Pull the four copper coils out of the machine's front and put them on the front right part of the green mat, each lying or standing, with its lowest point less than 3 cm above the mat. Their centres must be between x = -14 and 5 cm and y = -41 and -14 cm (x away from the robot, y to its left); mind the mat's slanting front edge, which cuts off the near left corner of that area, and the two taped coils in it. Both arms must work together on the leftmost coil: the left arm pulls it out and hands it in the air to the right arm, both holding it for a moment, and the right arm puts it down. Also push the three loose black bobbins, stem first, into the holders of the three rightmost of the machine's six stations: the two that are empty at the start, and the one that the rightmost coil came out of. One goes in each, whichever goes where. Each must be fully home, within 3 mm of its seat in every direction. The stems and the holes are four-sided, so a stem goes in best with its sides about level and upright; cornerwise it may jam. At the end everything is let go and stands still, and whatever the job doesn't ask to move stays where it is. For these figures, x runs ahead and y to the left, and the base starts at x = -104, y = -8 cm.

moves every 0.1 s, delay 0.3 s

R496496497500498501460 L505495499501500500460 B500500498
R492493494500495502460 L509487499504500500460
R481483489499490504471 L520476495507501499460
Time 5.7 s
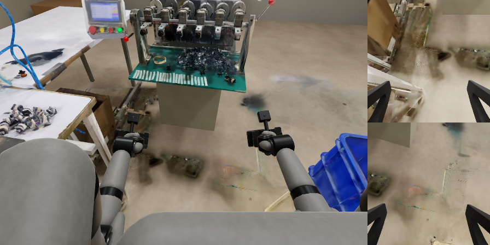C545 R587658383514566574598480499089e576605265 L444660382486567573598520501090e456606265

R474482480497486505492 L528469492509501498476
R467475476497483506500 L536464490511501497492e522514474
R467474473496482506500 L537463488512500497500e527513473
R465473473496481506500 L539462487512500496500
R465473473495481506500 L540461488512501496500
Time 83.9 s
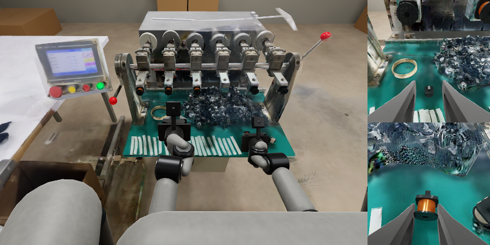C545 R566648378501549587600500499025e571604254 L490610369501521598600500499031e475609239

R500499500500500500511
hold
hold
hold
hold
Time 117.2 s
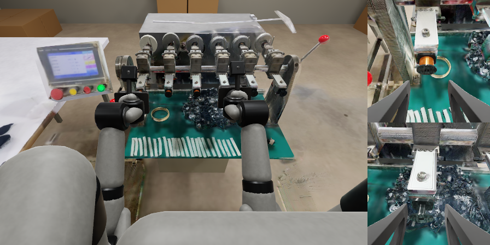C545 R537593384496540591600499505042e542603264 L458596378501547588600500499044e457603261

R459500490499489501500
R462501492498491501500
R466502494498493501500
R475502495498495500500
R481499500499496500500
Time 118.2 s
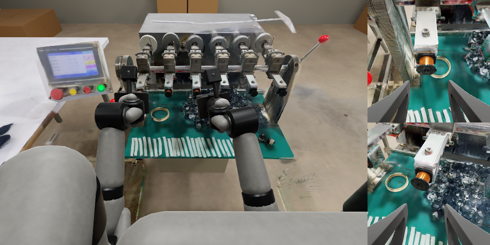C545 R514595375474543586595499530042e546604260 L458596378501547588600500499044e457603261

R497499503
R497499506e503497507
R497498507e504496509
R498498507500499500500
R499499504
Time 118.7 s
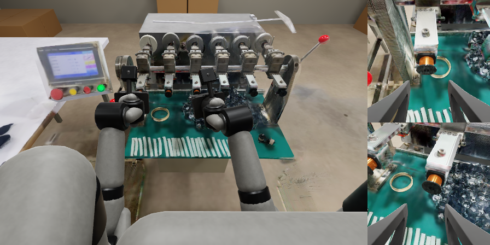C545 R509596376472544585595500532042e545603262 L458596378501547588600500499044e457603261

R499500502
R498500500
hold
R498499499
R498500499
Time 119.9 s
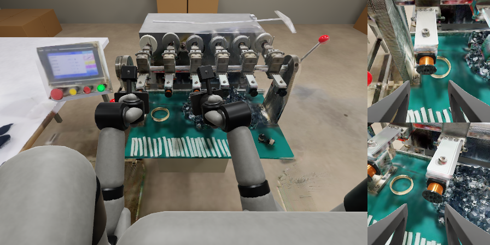C545 R509596379471544585595500532042e546602265 L458596378501547588600500499044e457603261

R498499505
R498499506
R498499508
R497498507
R497499504500499501495
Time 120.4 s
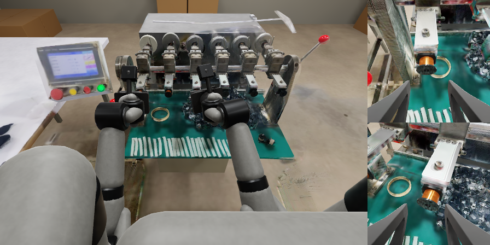C545 R509596382472544585595499532042e546601267 L458596378501547588600500499044e457603261

R498499501500499501495
R499499500500499500492
R499499500500499500492
R499499500500499500492
R498499500500499500492
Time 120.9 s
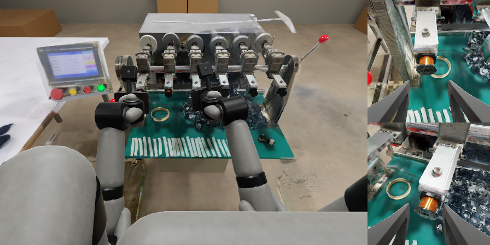C545 R509596384471544585595500532036e545600269 L458596378501547588600500499044e457603261

R497499499500499500492
R498499500500500500495
R499500500500500500495
R499500500500500500506
hold
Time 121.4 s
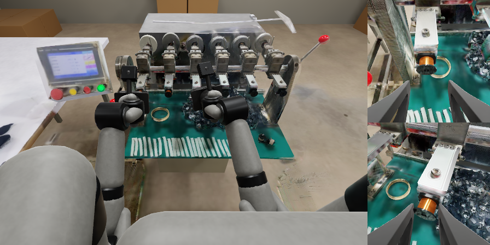C545 R509596384471544585595500532027e545600269 L458596378501547588600500499044e457603261

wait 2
R499500493
R499501487
R499498479
R500498474
R511506480
R524516488498503499500
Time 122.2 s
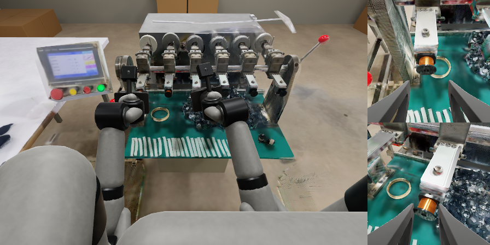C545 R509596382471543585594499533027e546601267 L458596378501547588600500499044e457603261

R531524495497504499500
R529522498
R530522499500502500500
R530523498499502499500
R529524499499503499500
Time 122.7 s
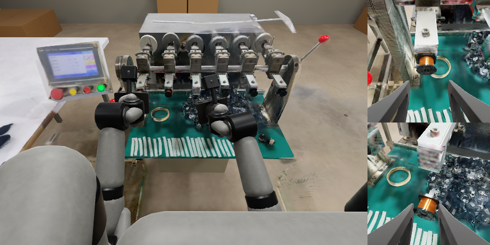C545 R516604375471545585595500532027e550604258 L458596378501548588600500499044e457603261

R529524499
R519517498
R520519498498502500500
R522520500498502500500
R532525500498503499500e512500493
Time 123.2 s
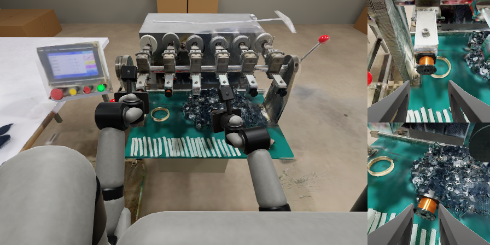C545 R528614375474546585596499529027e554606253 L458596378501548588600500499044e457603261

R520517498e511499494
R519518498
R524519500500502500500
R531526499498503499500
R520519497498502500500
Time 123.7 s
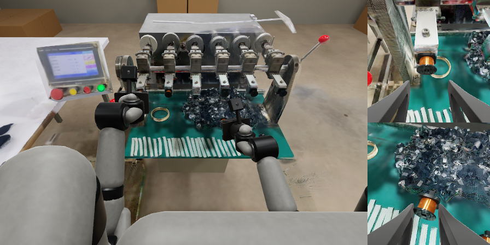C545 R537624375475548584596499528027e558606250 L458596378501548588600500499044e457603261

R515517498
R516519500500502500500
R518522499498502499500
R511519498
R507513500
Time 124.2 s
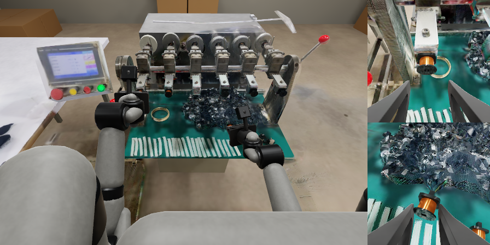C545 R546633375477548585596500527027e560606248 L458596378501548588600500499044e457603261

R507512500
R507509500
R506506500
R505505500
R505505501
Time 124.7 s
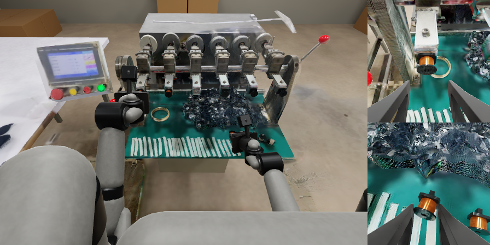C545 R550644374477550584597500526027e560607248 L458596378501548588600500499044e457603261

R505505501
R504505501
R504503501
R505501500
R505498501
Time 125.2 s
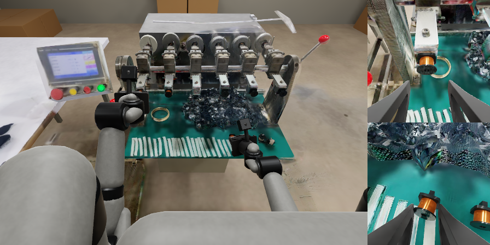C545 R550648374477550583596500526027e560607248 L458596378501548588600500499044e457603261

R505497501
R504497501
R504497501
R503497501
R502498501
R502498500
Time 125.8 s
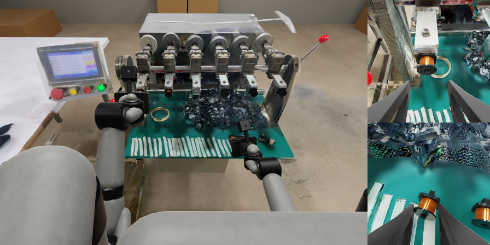C545 R550649374477550583597500526027e560607248 L458596378501548588600500499044e457603261

R501498500
hold
R500498501
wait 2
R500499500500501500514
R500499500500501500514
R500499500500501500510
hold
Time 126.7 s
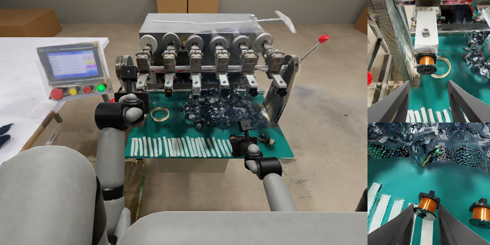C545 R551649374478550584597500526031e560607248 L458596378501548588600500499044e457603261

hold
hold
hold
hold
hold
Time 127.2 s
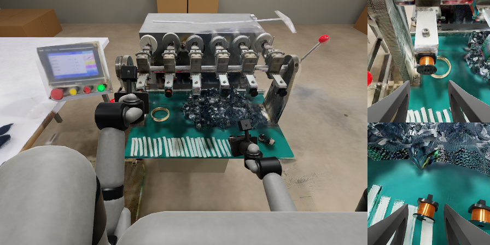C545 R551648374479550584597500525040e560607248 L458596378501548588600500499044e457602262

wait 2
R500494500 L500499503
R500490500 L500500506
R501486500 L499501509
R500488499 L499500510
R500489499 L499498509
R499492498 L500498507e508499505
R499494498 L500499506e509500505
R498496498 L501500504
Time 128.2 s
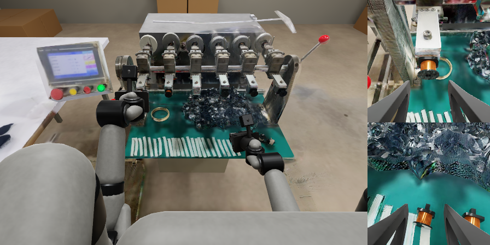C545 R551641375479549585597500524040e560607248 L458597381501548588600500499044e457602263

R498497498 L501501504
R498495498 L500499506
R498494498 L500499507
R498496498 L500498505501499500495
R498500498 L500498502500499500495
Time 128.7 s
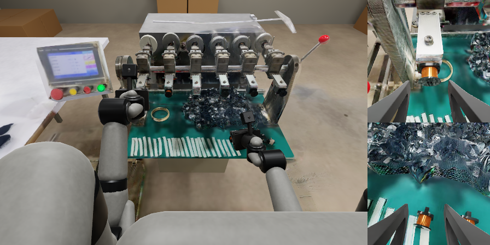C545 R551638375480549585597499524040e560607248 L457597383501548588600500499044e459602265

R498502498 L501499501500500500492
R498502498 L501500501500500500492
R498502498 L501500501500500500492
R498502498 L500500500500500500492
R499501498 L500499500500500500492
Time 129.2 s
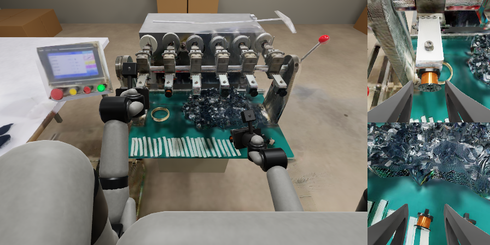C545 R551637375480549585597499524040e560607248 L457597384501548588600500499035e459601266

L500499500500500500492
L500499500500500500492
L500499500500500500495
L500499500500500500495
L500499500500500500506
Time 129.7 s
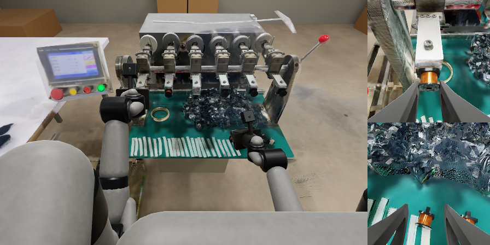C545 R551638375479550584597500524040e561607248 L457597384501548588600500499024e459601266

hold
hold
hold
R498498499502497500506 L500499494
R495496499503494501506 L500499487
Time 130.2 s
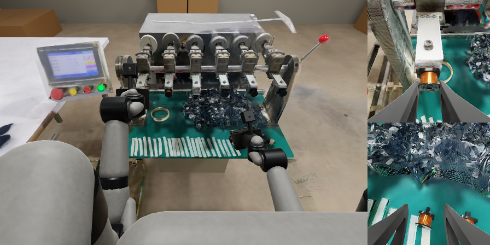C545 R551637375479549584597500524040e561606247 L457597384501548588600500499024e459602265

R492493497505490502500 L501498478
R491489497506487502500 L502499472501501500500
R492488495507485502500 L506502478502506500500
R490487494508483503500 L511508486502510499500
R489487494508483504500 L517507492505514499500
R489489494507483504500 L520505493507516499500
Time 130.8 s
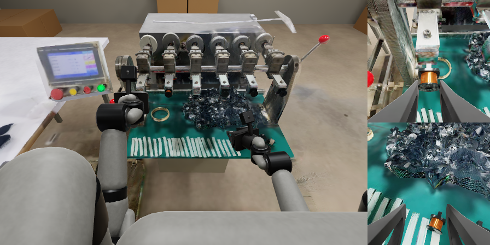C545 R546634373462542582591500542045e566606245 L459597375502547588600501497024e458603258

R490491494506483504500 L522507492506518499500
R490490494506482505500 L522508493506519498500
R491486496507483505500 L523508493507519497500
R491486496507483505500 L522511493506518497500e477492487
R490487495506483506500 L522513492505518497500e477491491
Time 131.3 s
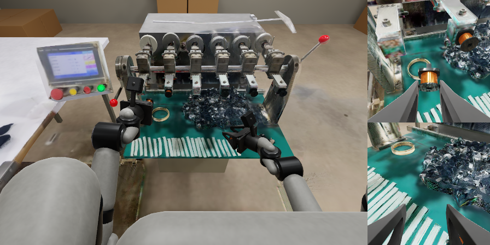C545 R538629368434527570573501568045e572604245 L469598373530535589595500468024e450603249

R491488496505483507500 L522511492505519497500
R491486497505483507500 L523509493505519496500
R490486497505483507500 L523510492504519496500
R489484496505482507500 L524509492504519495500
R487485495504482508500 L523505494505519494500
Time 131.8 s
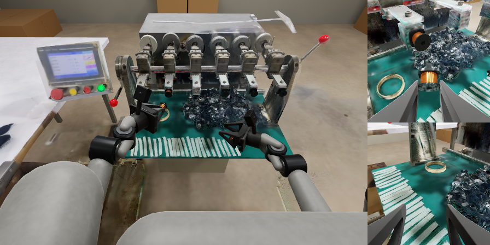C545 R533623365415514550551501586045e576602251 L479602370556524579582501442024e442601245

R487484496504483509500 L523504494505519494500
R487484496503483509500 L522505494504518494500
R488486496502484508500 L522504495504518493500
R490486498502486507500 L522504495504519493500
R492489499502490505500e505486521 L522502495503518492500
